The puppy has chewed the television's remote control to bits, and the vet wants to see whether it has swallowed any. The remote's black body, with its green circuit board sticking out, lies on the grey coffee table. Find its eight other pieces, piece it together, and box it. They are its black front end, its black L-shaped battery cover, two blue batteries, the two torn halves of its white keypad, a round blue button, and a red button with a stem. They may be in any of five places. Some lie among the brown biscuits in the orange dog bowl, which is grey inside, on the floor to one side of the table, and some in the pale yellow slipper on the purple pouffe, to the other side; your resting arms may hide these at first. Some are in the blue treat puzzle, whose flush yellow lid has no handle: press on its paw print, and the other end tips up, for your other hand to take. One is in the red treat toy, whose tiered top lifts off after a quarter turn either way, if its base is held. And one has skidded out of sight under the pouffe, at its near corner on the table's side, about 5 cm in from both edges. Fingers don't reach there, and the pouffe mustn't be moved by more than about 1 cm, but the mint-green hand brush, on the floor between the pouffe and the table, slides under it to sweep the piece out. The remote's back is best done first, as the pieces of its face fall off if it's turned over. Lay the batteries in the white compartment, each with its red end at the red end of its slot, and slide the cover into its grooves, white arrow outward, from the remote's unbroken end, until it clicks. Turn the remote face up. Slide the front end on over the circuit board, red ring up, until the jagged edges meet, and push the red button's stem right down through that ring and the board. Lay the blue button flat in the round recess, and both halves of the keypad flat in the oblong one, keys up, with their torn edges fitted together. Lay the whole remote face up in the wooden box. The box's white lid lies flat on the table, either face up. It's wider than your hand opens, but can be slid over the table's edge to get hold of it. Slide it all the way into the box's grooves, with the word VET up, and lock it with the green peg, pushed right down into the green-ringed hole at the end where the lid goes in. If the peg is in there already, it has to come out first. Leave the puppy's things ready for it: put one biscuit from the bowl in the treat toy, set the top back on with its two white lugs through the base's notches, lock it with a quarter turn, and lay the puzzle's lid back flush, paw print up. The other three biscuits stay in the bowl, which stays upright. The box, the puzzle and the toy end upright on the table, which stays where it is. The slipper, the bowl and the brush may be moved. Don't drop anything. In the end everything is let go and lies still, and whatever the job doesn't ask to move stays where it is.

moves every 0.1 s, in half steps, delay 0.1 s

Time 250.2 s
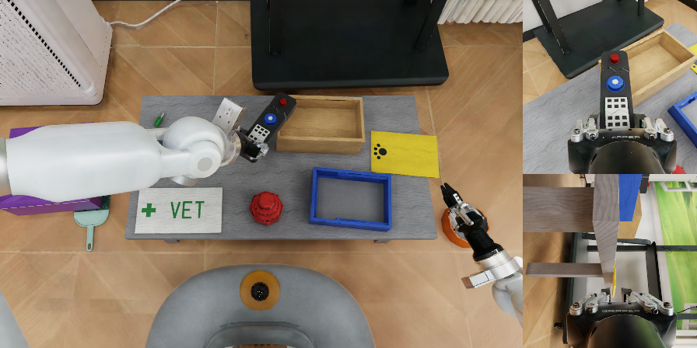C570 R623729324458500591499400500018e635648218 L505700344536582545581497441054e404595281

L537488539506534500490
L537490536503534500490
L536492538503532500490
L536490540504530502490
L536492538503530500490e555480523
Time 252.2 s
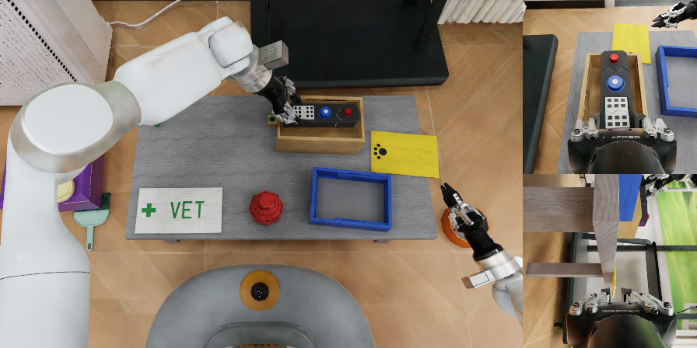C570 R623729324458500591499400500018e635648218 L532705361558582498499498400054e441604296

L513492507
L507492504
L506492503
L507492502
L507492502
L504494502
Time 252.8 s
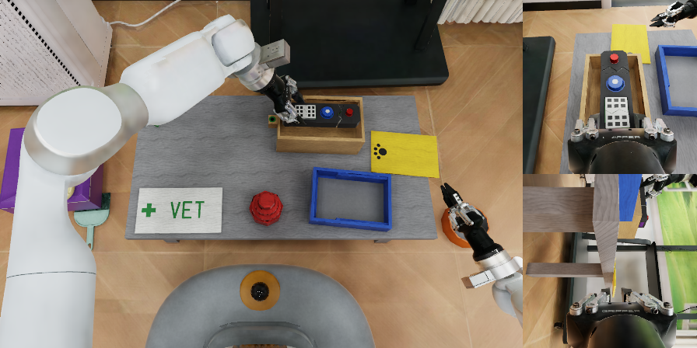C570 R623729324458500591499400500018e635648218 L533705362558581497497498400054e442607296

L503496503
L500496503
hold
hold
hold
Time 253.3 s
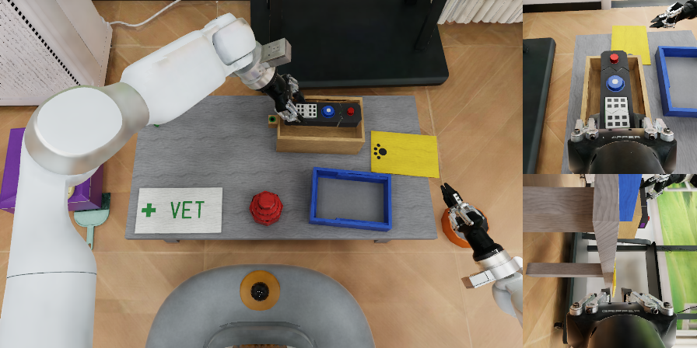C570 R623729324458500591499400500018e635648218 L533705362558581497496499400054e443608296

hold
L500520500499502499490
L500540503497504500490
L499552501
L499546501
L496538501e500540497
L499524501e496532496
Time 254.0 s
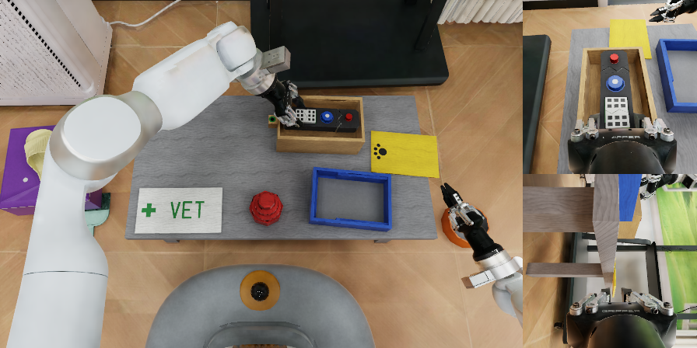C570 R623729324458500591499400500018e635648218 L533713362558581495494498400054e447613296

L504516499
L499516501
L499522499
L507514499
L510508499
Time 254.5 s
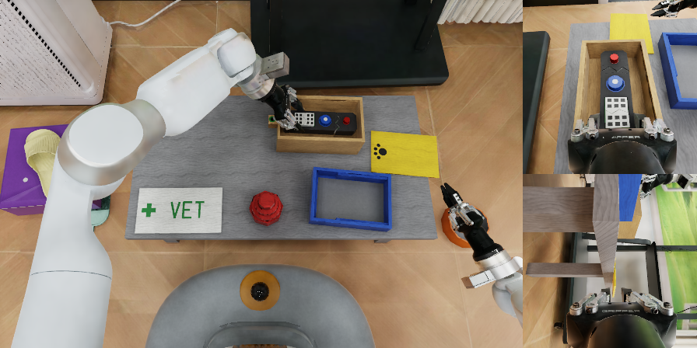C570 R623729324458500591499400500018e635648218 L534717362558581495494498400054e447619295

L513504499e504516499
L513506499e503518497
L513502496497498497514
L506502497499500499512
L501502499500500500511
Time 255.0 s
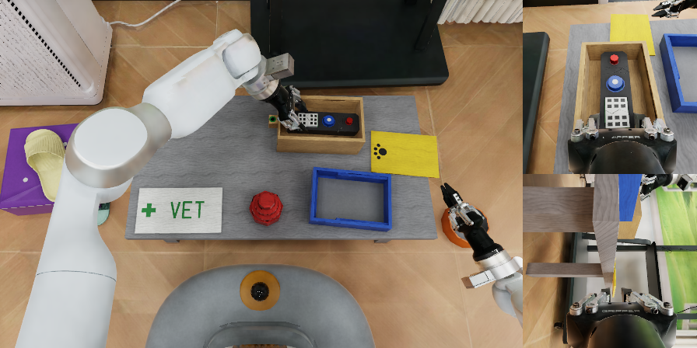C570 R623729324458500591499400500018e635648218 L536717362558581495494498400058e448621295

L499506499
L500506497
L497506500
L499506499
L499504499
L499504499
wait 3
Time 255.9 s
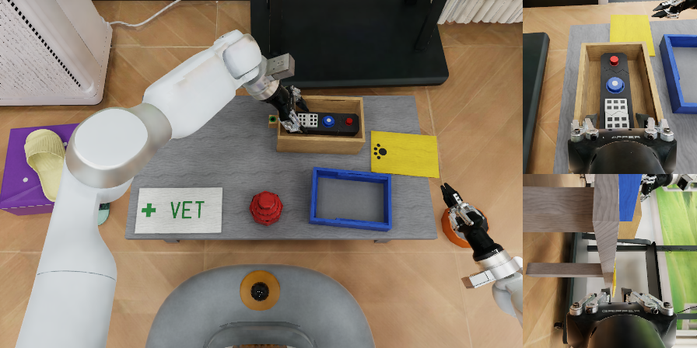C570 R623729324458500591499400500018e635648218 L536717362558581495494498400065e448621295

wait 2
R491500517
R485500528
R482496534
R490496524
R492496518
R494498517
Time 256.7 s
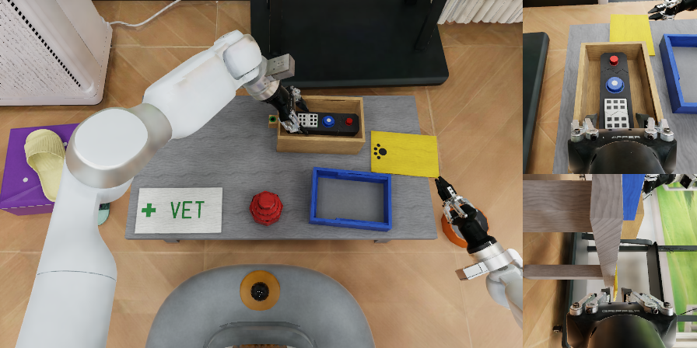C570 R620729329458501591499400500018e634649220 L536717362558581495494498400065e448621295

R495498518
R495498518
R494498517
R494498517
R495498513
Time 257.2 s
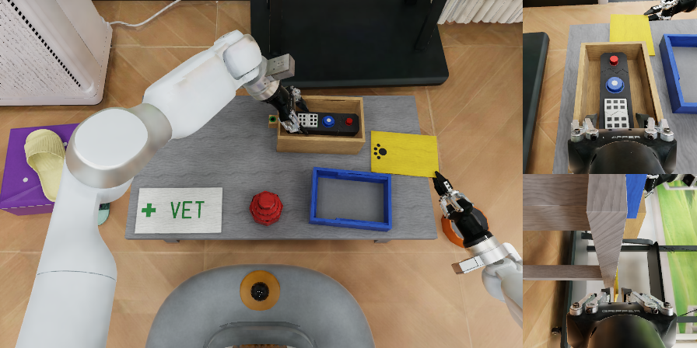C570 R618729332458501591499400500018e633650221 L536717362558581495494498400065e448621295

R498496507501500501482e497506494
R500498503500500500482e497506491
R503500500500502500490
hold
hold
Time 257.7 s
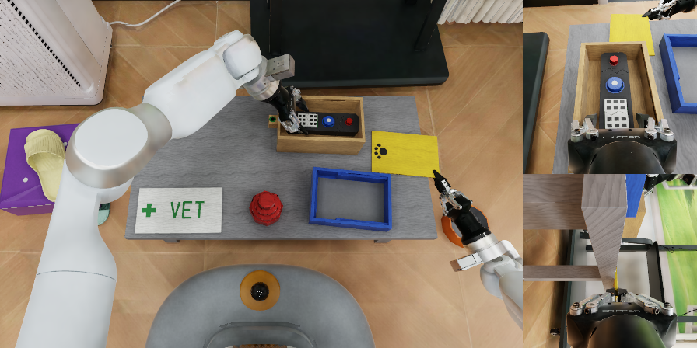C570 R618729334458500591499400500004e633651220 L536718362558581495494498400065e448621295

hold
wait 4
R500462500504500499497 L490470498
R500424500511500497497 L480440497
R501410501517500498497 L489434483501504499481
R496420498520500498497 L505448462502510496481
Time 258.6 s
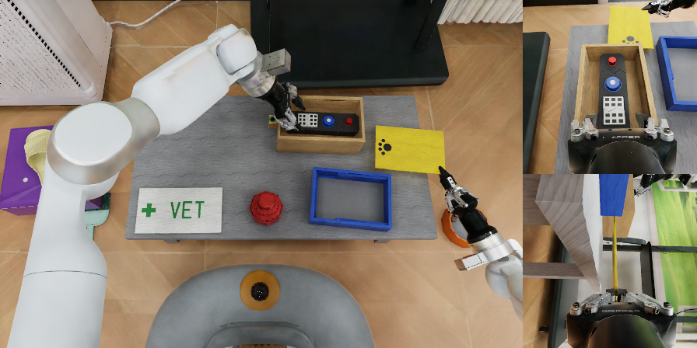C570 R618719333459496591497400494004e636646218 L533712361558582495495498400063e443617295

R496426498521502496497 L513462444499512496486e453488495
R497456500514500498497 L508474468500506497500e470500495
R490464496511500497497 L515470461499508496478
R488458490514502498497 L513470441500512497478
R485448487517502498497e505492479 L512460434500514497484
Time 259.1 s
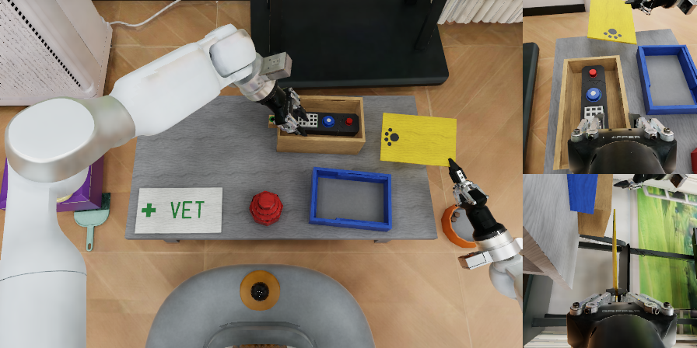C570 R617705333459484590494402480004e638641216 L534705351558581490487497401034e434613294

R490470493510500499497e502500482 L508472456500508497500
R478486482506502497497 L510474455500508497481e472500494
R461494468504502496497 L508472442500510497482e465502489
R453496462504500499497 L514470434499512496488
R450500459499500499497 L513478432500512497493
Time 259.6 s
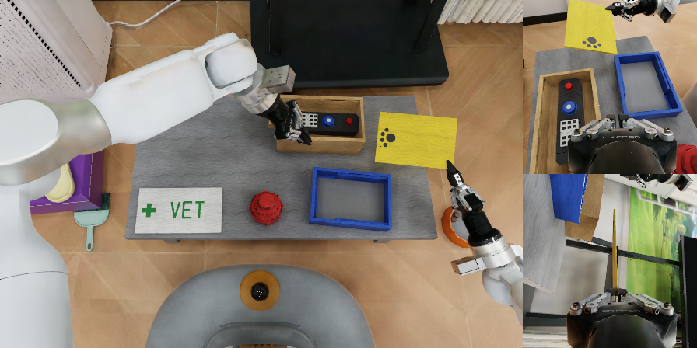C570 R611699328460478589489405472004e639639212 L535699337559580485479497402005e426610292

R446504455494502497497 L510484435502512496500
R458504465 L508488454500510497500
R456508465489500500497e508474479 L508492454500510497500
R451512461482502498497e512460480 L508492442501512499500
R443510452480500497497 L510494432500512497500e479512492
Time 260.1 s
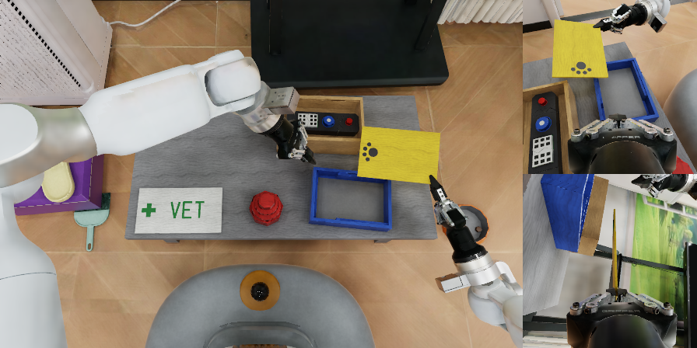C570 R600701319461485591486404478004e641632209 L537697323558579480470498405000e421609291

R440512452479500498497 L507496461500508497500e486514494
R440514452476500498497 L506496486
R442512453476500498497 L503494500
R456508462483500500497 L503494500
R463508469486500500497 L503496500
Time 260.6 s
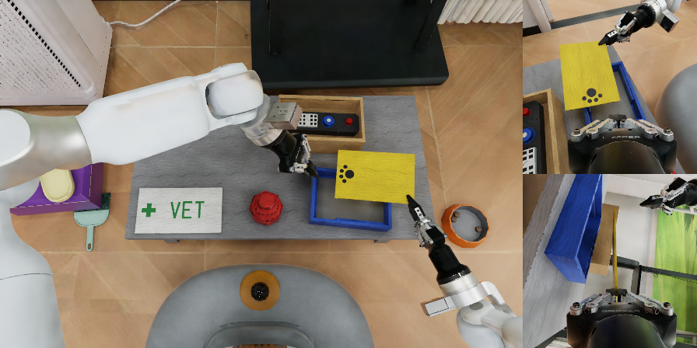C570 R587704308461504592482402496004e644621208 L537696316558578478466498406000e419611290

R470510474487500498497
R474506478490500498497
R479506481492502500497
R482504484492500500497
R485504487494500500497
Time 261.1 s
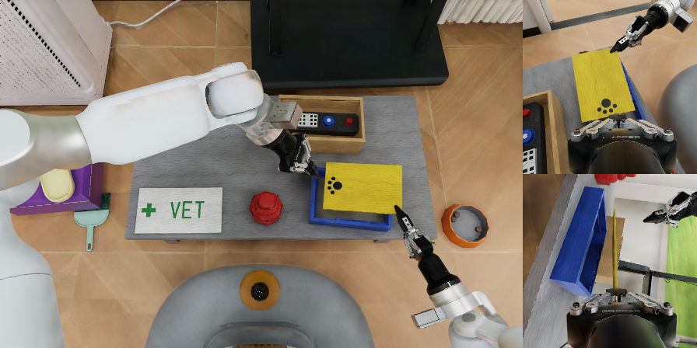C570 R580706303462513592480402506004e645617208 L538696316558578478466499406000e419611290

R488502490496500498497
R486506488494500500497
R486504488494500500497
R490504490
R494502494
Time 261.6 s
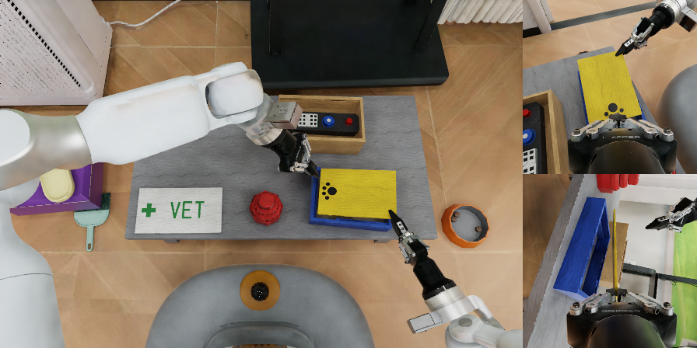C570 R578706300462517591480403510004e645615208 L538696317559578478466499406000e419611290

hold
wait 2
R499504499 L511526495
R497508500 L524552491
R500512500497500500497 L530568485
R501508501 L517548489
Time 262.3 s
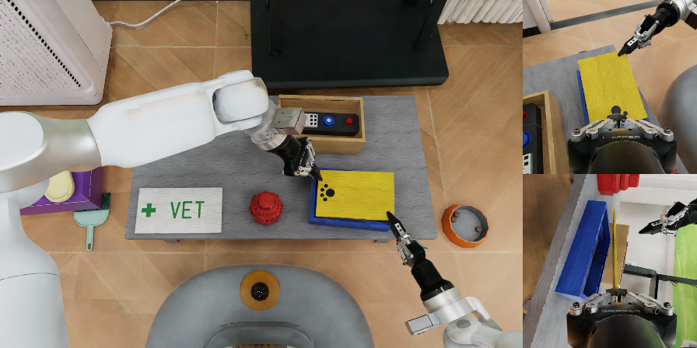C570 R577707300462518591480403511004e645616208 L541702316559578478466499406000e421614291

R501506504 L513538493
R501508504 L514538498
R501508504 L514538492e513534499
R500508508503498500497 L509530495e506530497
R500510511 L507520496
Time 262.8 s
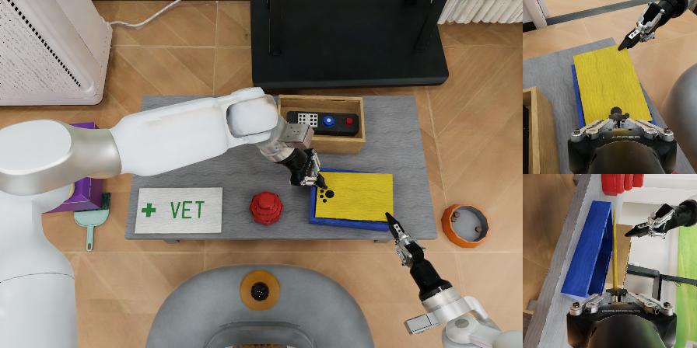C570 R577710300462519591480403511004e644618208 L545711314558578478466499406000e426620291

R503512509510498499497 L504518499
R503510506513498499497 L503518500
R504512504510500499497 L500514500
R501510501 L499514499
R500512500504498499497 L500514500
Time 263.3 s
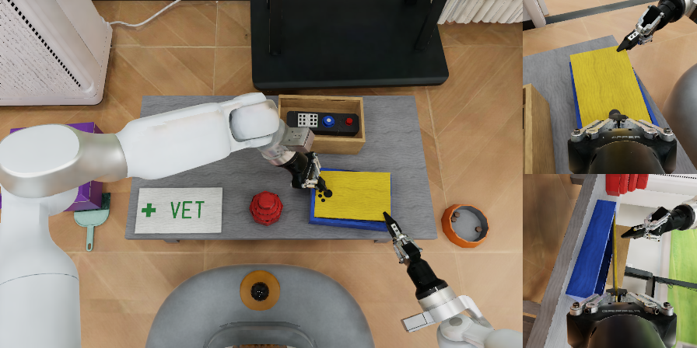C570 R576712301460512591479402504004e643624207 L545715314559578477466499406000e427623291

R501508499 L499512499
R503506500 L499512499
L500514500
L500512500e500516497
L499506499e499512496
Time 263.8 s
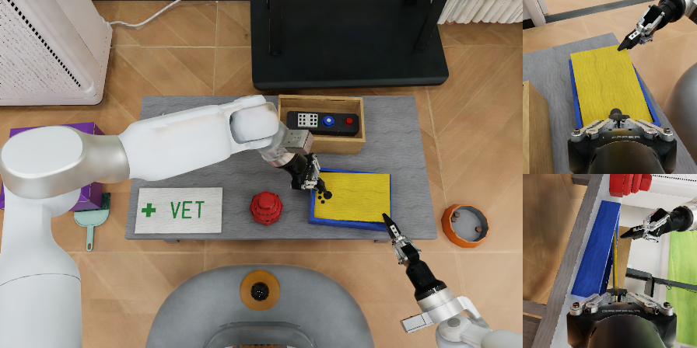C570 R576714300460511591478402503004e643626206 L545717314559578478466499406000e427625291

hold
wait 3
R500500503 L500504500
R501502501 L500508500
R500504500 L500510500
R500506500 L500510500
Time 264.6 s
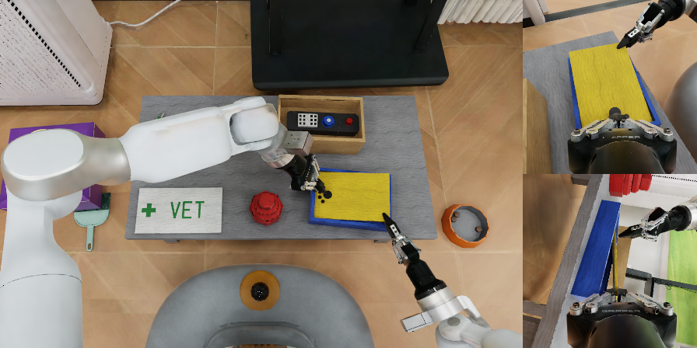C570 R576714301460511591478402502004e643626206 L545718314559578477466498406000e427626291

L503510500
L503512500
L501512499
L500512500
L500508500
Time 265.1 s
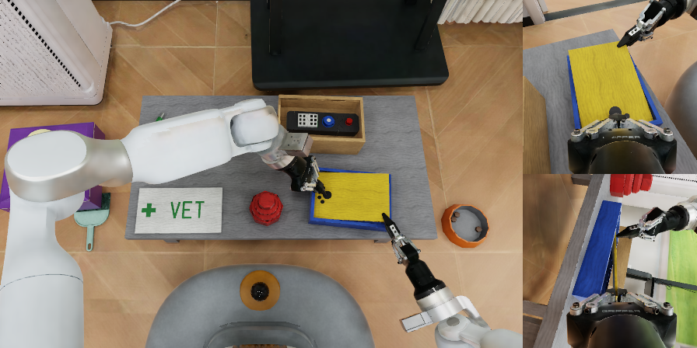C570 R576714301460511591478402502004e643627206 L545720314559578477466498406000e427627290

L500504500
R500500500501500501514
R500500500501500501513
R500500500500500500510
hold
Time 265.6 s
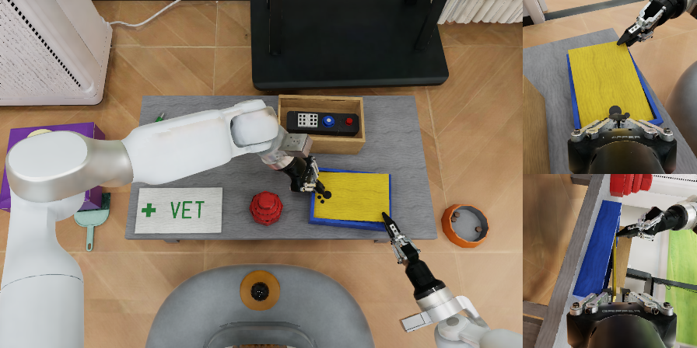C570 R576715301460511591479402502014e643627206 L545721314559578478466498406000e427628290

hold
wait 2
R509498483
R515496466
R520502454 Le497512497
R518500455 Le497512497
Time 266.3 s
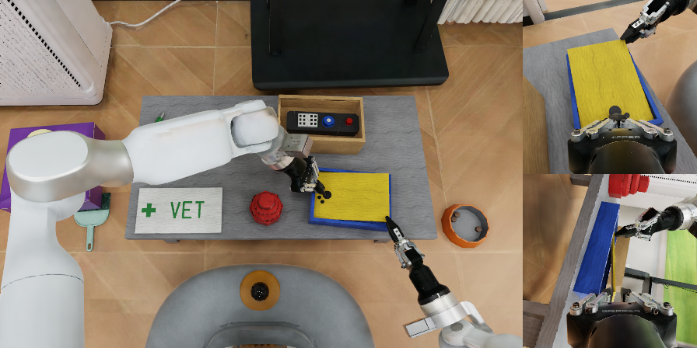C570 R578713297459510591479402501015e643625206 L545721314558578478466499406000e427628290

R512502472 L501496499
R503504489 L499492501
L497488503
L500486503
L496478504
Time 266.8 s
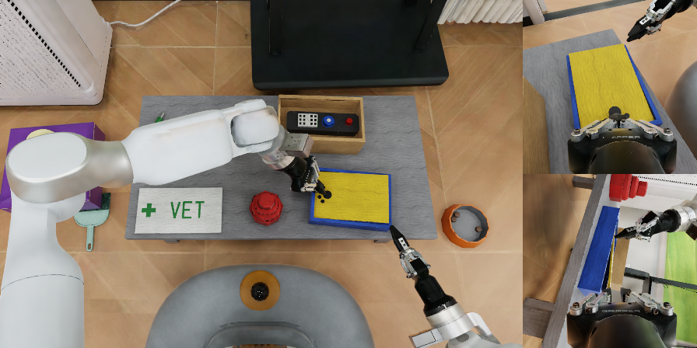C570 R580713293459510591479402502015e644623206 L546720314558578477466498406000e427628290

L493472504
L493472504
L494476503
L494480503
L496482504e490506496
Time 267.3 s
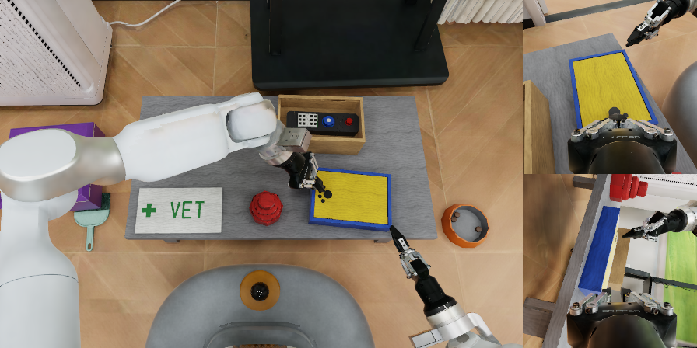C570 R580713293459511591479402502015e644623206 L544715314558578477466498406000e425626290

L497482503e490506496
L499484501
L497488500
L499490501
L499494501
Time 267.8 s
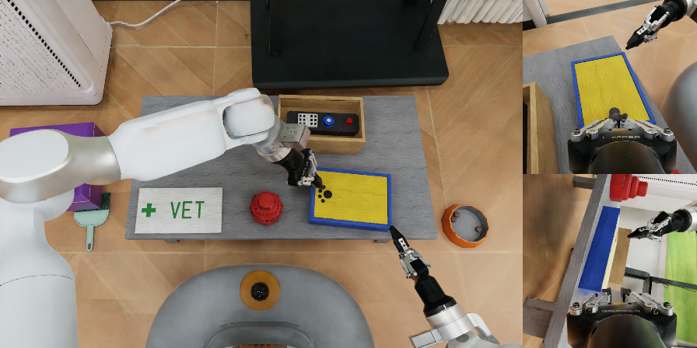C570 R580714292459511591479402502015e644623206 L543712314558578478466498406000e424625290

L499496501
L500496503
L501496501
L501496501
hold
hold
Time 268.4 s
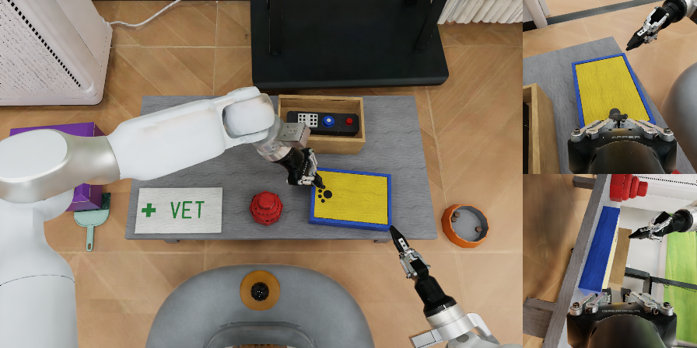C570 R580714292459511591479402502015e644623206 L543711315559578478466499406000e422625289

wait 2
R473494498493498510508 L473490489510502493514
R446486496485494517508 L448480480520504484507
R445480497487492515506 L448480478517504483500
R445478500488492517509 L453478471517506483500
R438478498485492519508 L447474470520506481500
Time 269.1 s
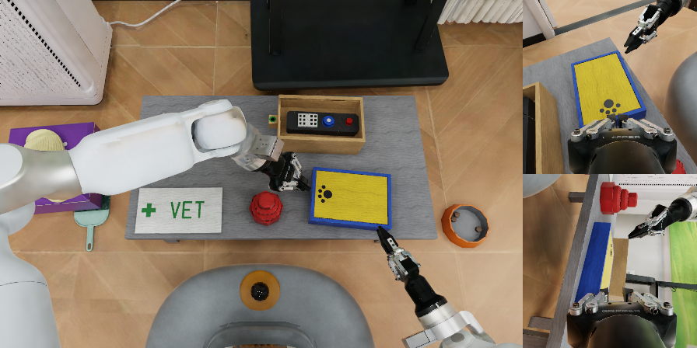C570 R571712291455515588488401511024e644621206 L534708313565574486465513407005e408625282

R445478500488494517506 L448478475517504483500
R446478502488492517509 L453480471517506483505
R439478500485492519508 L446476469520506481505e424508426
R446476502490494515505 L447484473516504485500e434510430
R445476500490492515509 L453478473517504483500
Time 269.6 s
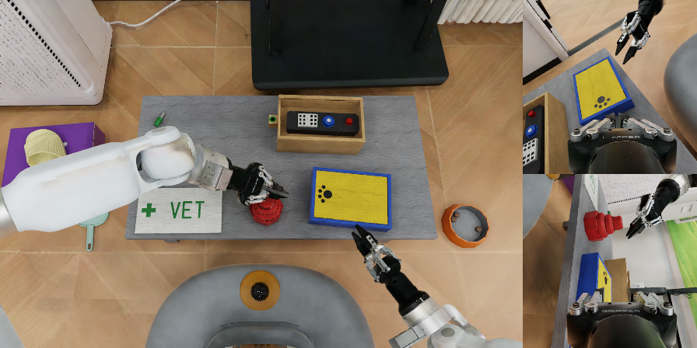C570 R556708290447519583503403524036e644620207 L519703307576565495464535413008e388624266

R441478501485492519508 L450472476520506481500
R445476503488494517506 L445480477517504483500
R442476503488492517509 L445484477519502485507
R438478501487492518508 L438486476520502484507
R445476503490494518506 L443490477517502486505
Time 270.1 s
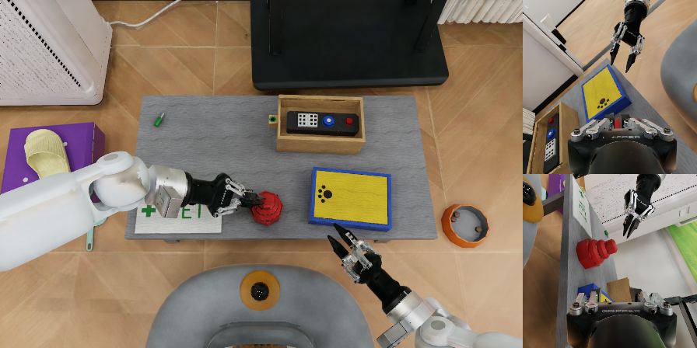C570 R542705289439521576514408537048e644621207 L506697302585553503468556424012e375623248

R443476501488492520509 L441498482516498488500
R438476501485492519508 L437498483519498488500
R445476503490494515506 L438506484516496490500
R449476502491494514509 L442508489514494492500e483494439
R449480502490494515508 L437512489517494492500
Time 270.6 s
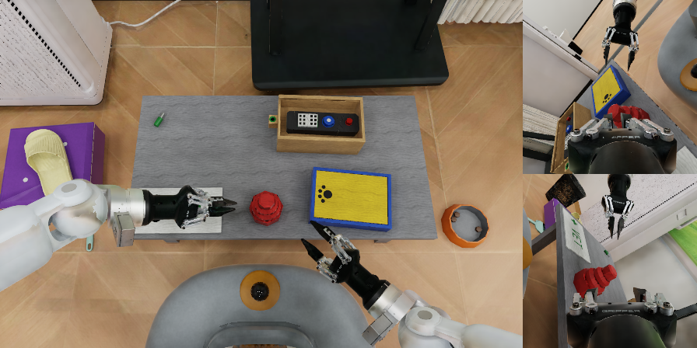C570 R528701288432521570525417550059e643627207 L490696299589543513475571434015e368619231

R453480503491494514506e492528491 L439512494516492493500
R460484505490494510509e492526491 L438520498514490498500
R463488505488496508508 L435524498514488498500
R465488503491496508505 L434528497513488499500
R467490506490496507508 L436532497513488499500
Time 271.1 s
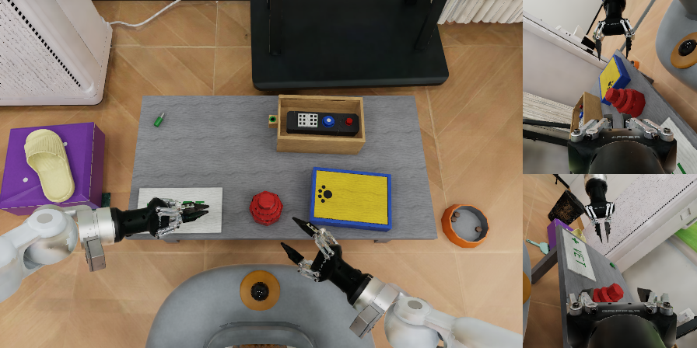C570 R517699288426522564530426560072e641633206 L474699298589536526483582445015e365616220

R467492509490498504507 L434534500514488498500
R467490512491498503506 L428540500513486499500
R477492508494498503500 L449530499507490502500
R480494511494498500500 L452528499508490500500
R476500509489498497500 L442526503516488499500
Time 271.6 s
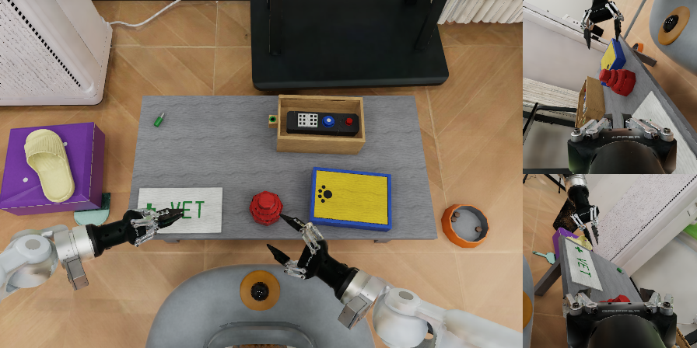C570 R510699288424526560530433568080e639638207 L460706299587531539489588455015e364615216

R470496512489498500500 L426540498514486500500
R480492511493498501500 L451528497508490500500
R483498514492498497500 L452530499507490502500
R478504515489498494500 L445528503513488499500
R473498518489498494500 L431538500514486500500
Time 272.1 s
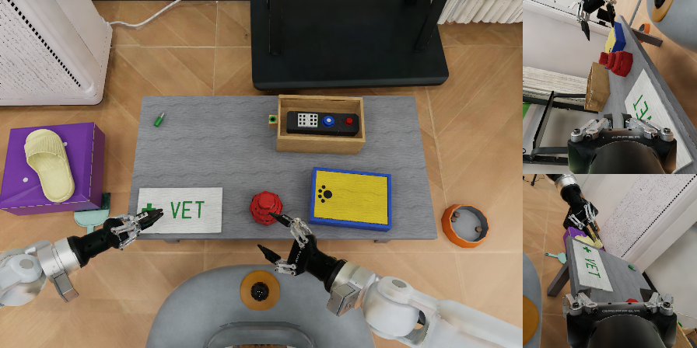C570 R504701289424535555527441576080e637644210 L446711300582525551494594465015e364616216

R483496514493498496500 L455530496508492500500
R483496517493498496500 L455530496508492500500
R480508516486498491500 L443528501514488498500
R475504521486498491500 L431540497514486500500
R483498519494498494500 L452532496507492502500e506530500
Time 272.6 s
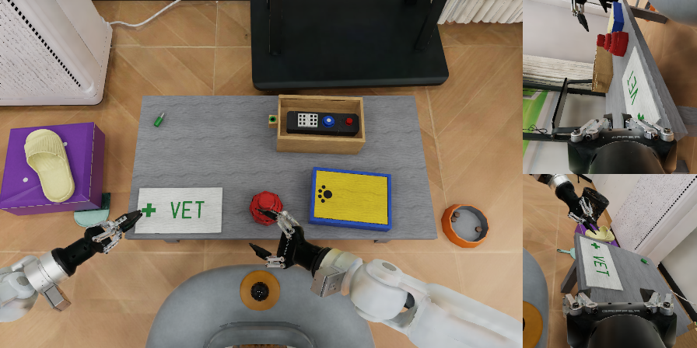C570 R499704291426547548522449584080e633651215 L432717301576516562498597477015e365621218

R485502519493498493500 L453530497508492500500e507534499
R485516519485498487500 L442526506516488499500
R480514525483498485500 L432536501516486502500
R485506522492500491500 L450526500510490502500
R488506522493500490500 L452528499508490500500
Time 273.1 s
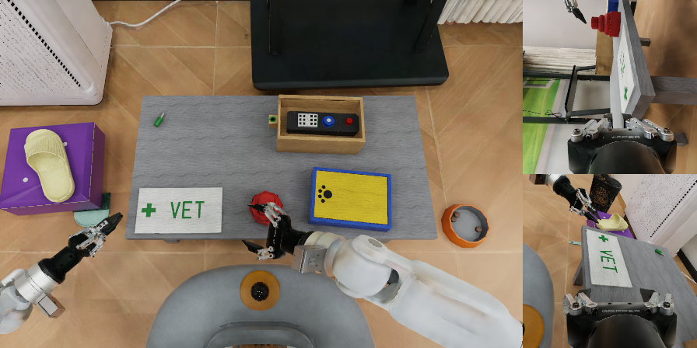C570 R494707295430559540515458590080e627659224 L418724301570509571499599488015e368631220

R490520518485498484500 L442528503514488498500
R482514525485498484500 L434538500517488500500
R490506524493498490500 L452530499510492502500e519552488
R492516527489498486500 L479516498e508522479
R494514517490500487500 L491502503
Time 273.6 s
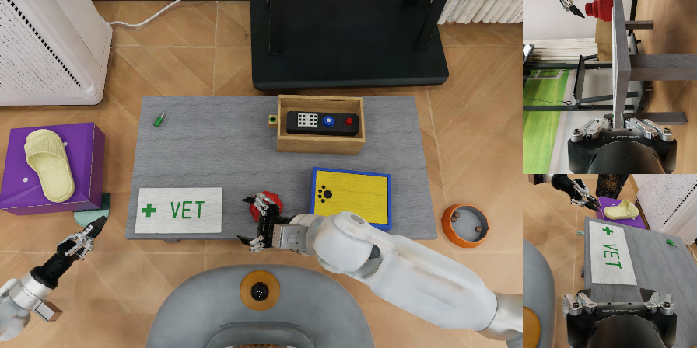C570 R490710297435570530510469594080e620659239 L406730301564501576500600498015e372643220

R508526537489498474500e483320691
R506534541484496468500
R495532549484494468500
R492526549487496471500e407382614
R493520542489498477500e416410580 Le500504483
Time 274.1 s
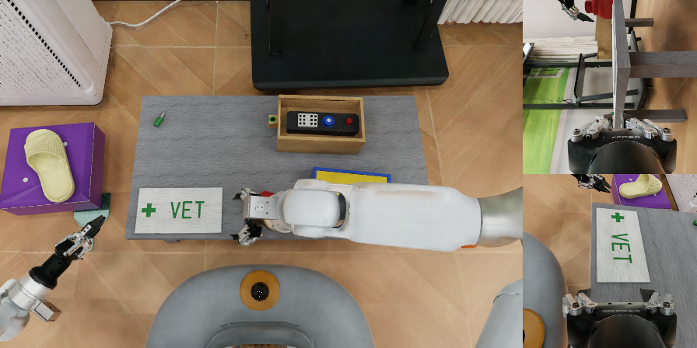C570 R486717299449585514503486599080e611628276 L406730301564501577500600499015e372643219

R493516537492496483500 Le500504480
R498508527496498490500 L496496501
R498506521496500493500e461460526
R495508515495500491500e454452527
R495508524496500490500
